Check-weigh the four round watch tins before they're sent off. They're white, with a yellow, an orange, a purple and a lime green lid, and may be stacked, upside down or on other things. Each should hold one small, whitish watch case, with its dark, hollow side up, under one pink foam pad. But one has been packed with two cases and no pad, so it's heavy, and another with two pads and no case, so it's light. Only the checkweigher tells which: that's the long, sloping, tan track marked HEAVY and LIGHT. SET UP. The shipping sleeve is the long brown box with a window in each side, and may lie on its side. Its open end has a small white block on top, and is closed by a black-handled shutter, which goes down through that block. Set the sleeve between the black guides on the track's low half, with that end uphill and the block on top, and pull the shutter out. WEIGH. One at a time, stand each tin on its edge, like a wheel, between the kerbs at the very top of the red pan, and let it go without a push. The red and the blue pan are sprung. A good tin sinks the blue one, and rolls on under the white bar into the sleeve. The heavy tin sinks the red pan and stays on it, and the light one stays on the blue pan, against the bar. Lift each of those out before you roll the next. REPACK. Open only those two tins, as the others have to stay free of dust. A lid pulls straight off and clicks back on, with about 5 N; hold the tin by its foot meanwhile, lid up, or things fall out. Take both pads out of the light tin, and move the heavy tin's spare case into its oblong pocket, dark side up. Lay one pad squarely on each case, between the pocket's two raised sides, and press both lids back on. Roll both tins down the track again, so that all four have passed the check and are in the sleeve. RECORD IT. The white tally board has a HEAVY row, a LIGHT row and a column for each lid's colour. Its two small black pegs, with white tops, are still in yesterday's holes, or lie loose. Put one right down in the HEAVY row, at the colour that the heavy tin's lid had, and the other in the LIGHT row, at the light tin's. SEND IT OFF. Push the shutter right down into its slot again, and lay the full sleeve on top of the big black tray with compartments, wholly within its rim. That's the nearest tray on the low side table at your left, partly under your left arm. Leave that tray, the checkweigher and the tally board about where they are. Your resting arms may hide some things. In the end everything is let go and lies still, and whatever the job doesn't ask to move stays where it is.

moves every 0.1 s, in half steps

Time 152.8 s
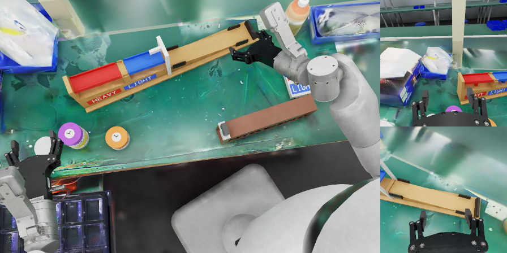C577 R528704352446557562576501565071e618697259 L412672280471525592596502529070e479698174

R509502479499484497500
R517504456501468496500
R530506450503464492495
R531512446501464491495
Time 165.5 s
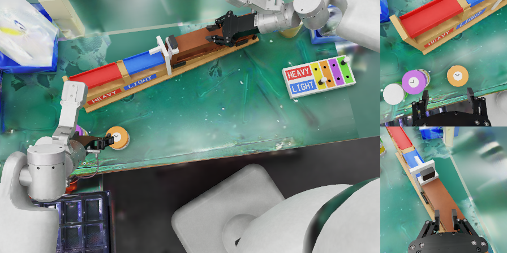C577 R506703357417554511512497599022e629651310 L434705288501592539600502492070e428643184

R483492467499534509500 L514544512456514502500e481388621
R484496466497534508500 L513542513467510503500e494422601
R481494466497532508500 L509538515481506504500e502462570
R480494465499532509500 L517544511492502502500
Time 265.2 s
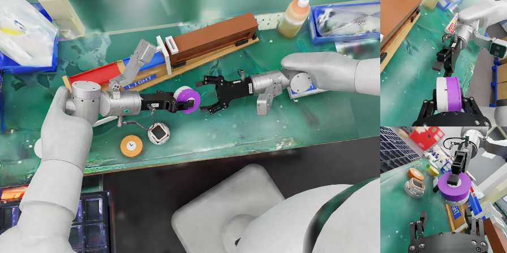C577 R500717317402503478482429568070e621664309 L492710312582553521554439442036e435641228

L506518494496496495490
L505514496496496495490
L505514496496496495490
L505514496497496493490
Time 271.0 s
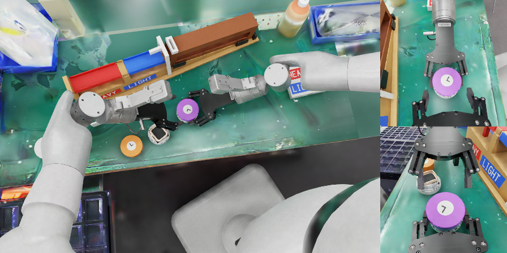C577 R492732311411540477474498597061e616662312 L485722309574564520527500404070e435642227

R499510497 L506506499
R502514494 L503502499
R499514494
R499516494
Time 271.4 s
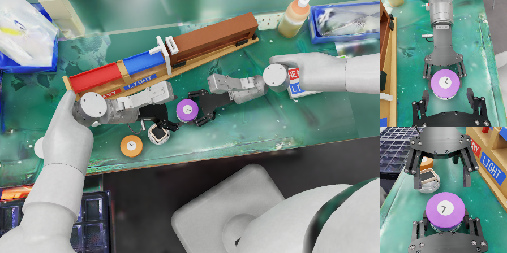C577 R492734312411540477474499597061e616663312 L485723309574564520526500403070e435642227

R501512496
R502508494
R502504494
R502502494
R501502496
R501502496
R501502496
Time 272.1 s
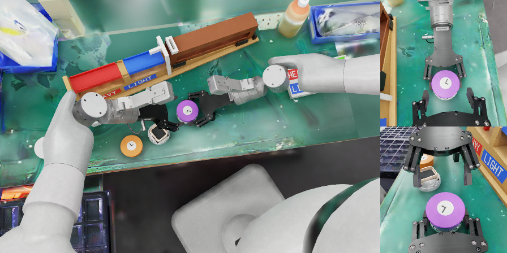C577 R492735311411540477474499597061e615664311 L485723309574564520526500403070e435642228

hold
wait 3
L508508503
L514516507
L520522506
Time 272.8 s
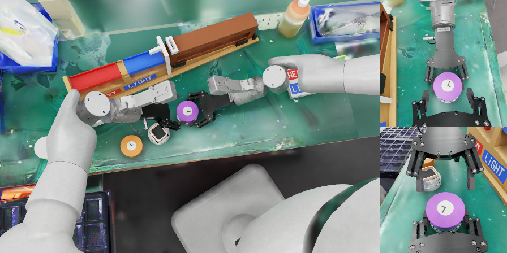C577 R492735311411540476474500597061e615664311 L487724310574565520526501403070e436643229

L518520502
L516516501
L512512500
L512512500
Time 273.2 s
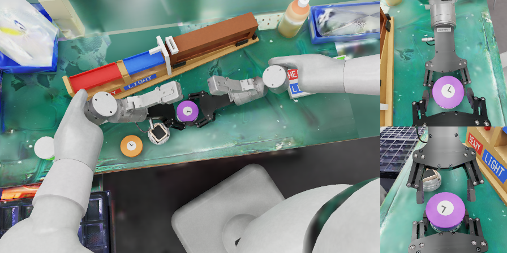C577 R492735311411540476474500597061e615664311 L490727311574564520526501403070e437644230

L511512502
L507510500
L506508499
L507510500
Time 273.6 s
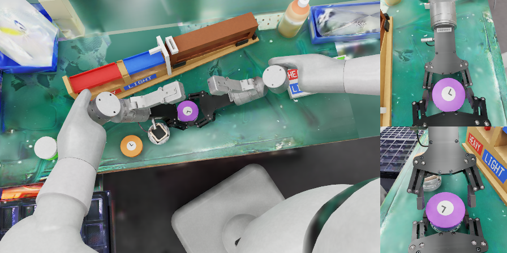C577 R492735311411540476474500597061e615664311 L492728311574564520526501403070e438645231

L506508499499500497480
L501504498499500497480
L501502498500500500486
L500502500500500500490
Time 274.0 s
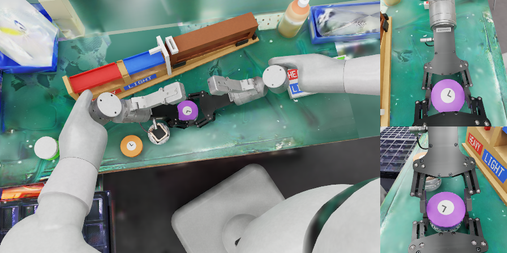C577 R492735311411540476474499597061e615664311 L492729311574564520525501403060e438646231

L500500500500500500490
L500500500500498500490
hold
hold
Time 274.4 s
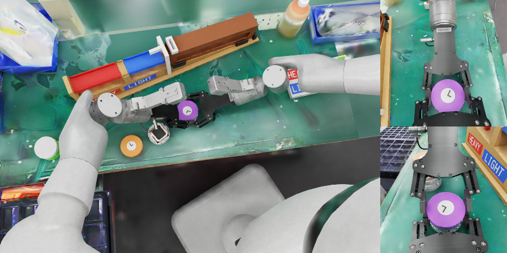C577 R492735311411540476474499597061e615664311 L492729311574564520526501403060e438646231

hold
hold
L500492500
L500484500
L500470500
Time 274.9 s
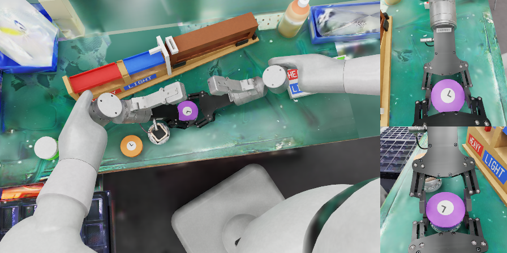C577 R492735311411540476474499596061e615664311 L492728311574564520526500404060e437645230

L500460500
L486450510501492498490
L473446516500482500490
L454464527500478500490
